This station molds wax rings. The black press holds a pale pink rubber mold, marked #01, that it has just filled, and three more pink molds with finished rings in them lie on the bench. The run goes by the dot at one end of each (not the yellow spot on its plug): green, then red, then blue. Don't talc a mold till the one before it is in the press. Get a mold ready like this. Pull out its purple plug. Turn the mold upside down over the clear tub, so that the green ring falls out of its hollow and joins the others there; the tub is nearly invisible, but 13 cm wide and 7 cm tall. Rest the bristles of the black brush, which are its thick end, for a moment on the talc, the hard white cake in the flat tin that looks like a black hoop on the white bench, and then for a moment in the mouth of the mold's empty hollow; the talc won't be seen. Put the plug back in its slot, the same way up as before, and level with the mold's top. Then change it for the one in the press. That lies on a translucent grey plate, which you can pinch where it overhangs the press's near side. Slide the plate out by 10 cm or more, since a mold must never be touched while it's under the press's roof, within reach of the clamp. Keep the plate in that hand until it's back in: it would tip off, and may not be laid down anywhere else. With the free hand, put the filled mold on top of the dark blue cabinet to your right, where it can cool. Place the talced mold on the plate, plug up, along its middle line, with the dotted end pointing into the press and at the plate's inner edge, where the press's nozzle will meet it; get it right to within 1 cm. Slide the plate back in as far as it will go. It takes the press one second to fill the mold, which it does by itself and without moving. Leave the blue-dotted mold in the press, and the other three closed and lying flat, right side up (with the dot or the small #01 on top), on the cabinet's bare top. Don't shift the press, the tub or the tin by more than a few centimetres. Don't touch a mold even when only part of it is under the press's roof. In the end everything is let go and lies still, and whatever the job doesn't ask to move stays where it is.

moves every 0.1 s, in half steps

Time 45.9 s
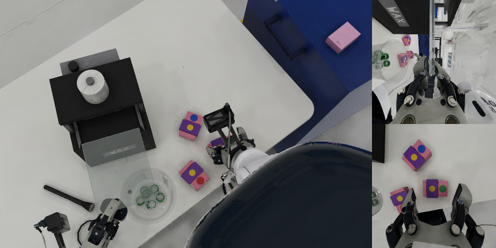C572 R526751319476582552591501541088e610704250 L464719279539500592501400499009e485702159

R498540499
R498552496
R500552497501500498500
R501532498501500498467e489500481
R501512496498500499467e491500483
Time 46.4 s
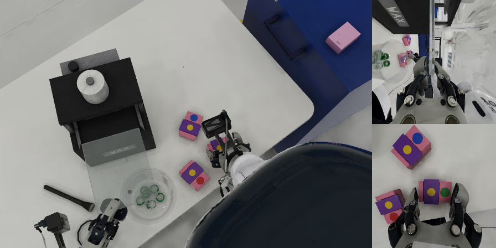C572 R525761318476582552591500542076e609704248 L464719279539500592501400499009e485702159

R501500498500502500478
R501500498500500500481
R500500500500500500481
R500500500500500500481
R498478499
R498456499
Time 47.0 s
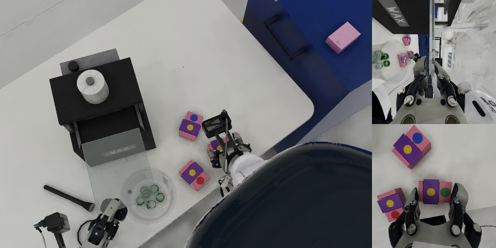C572 R526759318477582552591500541075e609704248 L464719279539500592501400499009e485702159

R481420498501486506490
R467396494501472511490
R446390491502456517490
R434400487502444520490
R433404491504442521490
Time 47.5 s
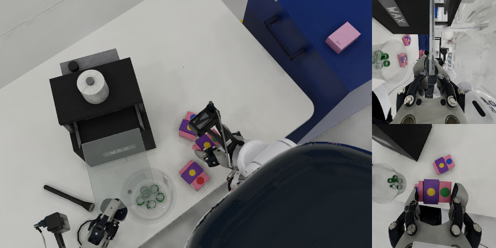C572 R513735314450578537569511572075e612704258 L464719279539500592501400499009e485702159

R435406490504442521490
R432408490504440521490
R431408492505440519490
R418418494507442511490
R405428492509442505490
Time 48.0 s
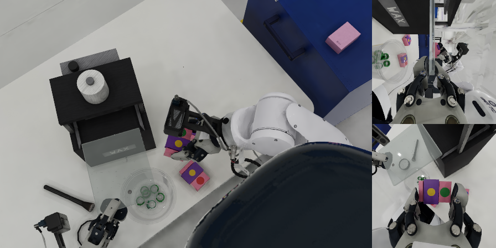C572 R494714310428569502517515597075e603702279 L464719279539500592501400499009e485702159

R390442488514444495490
R383456487517448488490e379444626
R374466483519450482490e368422618
R381478491526454477490
R410510488518468484490
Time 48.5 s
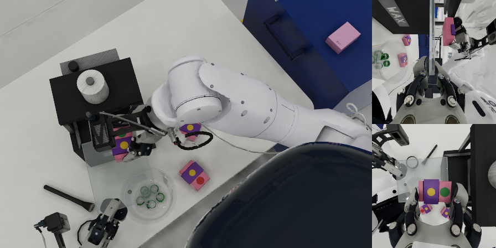C572 R465706306442579483473501596075e573689303 L464719279539500592501400499009e485702159

R442542490509480492490e451458527
R478554498502492494490e493474525
R498538506
R503518502501500498515
R501506498501500498515
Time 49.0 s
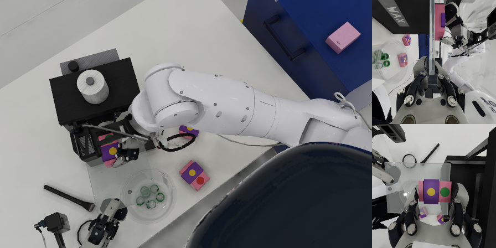C572 R460715306445582482468500595081e569685307 L464719279539500592501400499009e485702159

R500500500500500500512e505488514
Re505488514
R504502505
hold
hold
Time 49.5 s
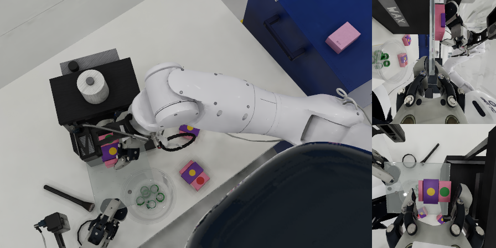C572 R460715306445582482468500595088e570683308 L464719279539500592501400499009e485702159

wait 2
R502474497
R504450495500502500500
R534434473503516510500
R566436448504530518500e589514513
R600470433504536518491e620522505 L496498515
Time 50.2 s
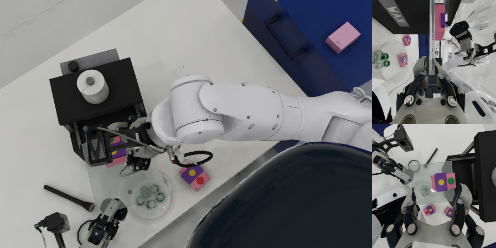C572 R469702299437577493485497599087e580684310 L464719279539500592501400500009e485702161

R620500441505540514491 L491494531
R629526471497540498488 L485492552
R630534505491538483493 L481494564
R613558534490546480493e582476506 L482494569
R595580538490550480500e569476506 L482496569
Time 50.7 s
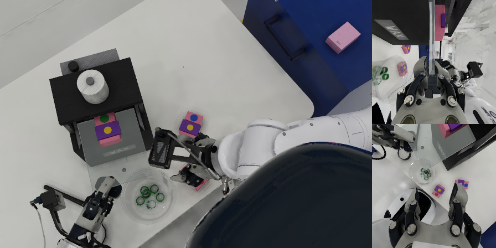C572 R500711298444582514527501596073e604686307 L460718292539501592501400500009e480703172

R561612522494548482500 L483496568
R528630507496548489500 L481494566
R512640491496546492500 L484496553
R505638491495544494500 L489498540
R503608490496534495500e484558416 L493500528
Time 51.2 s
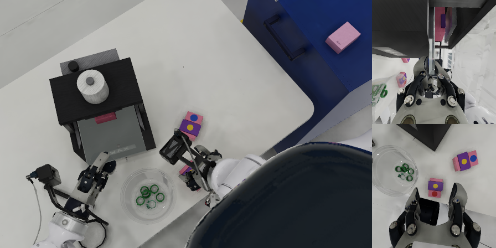C572 R505742301461586533565500576072e606694297 L456719305539500592501400500009e476703184

R503580492498524496500e488550417 L494500521
R502542491496514499500 L497500510
R502514497 L499498504
L499498504
L499498504
L499498504
L499498504
L499498504
L499498504
L499498504
L499498504
L499498504
L499498504
L499498504
R502520501 L499498504
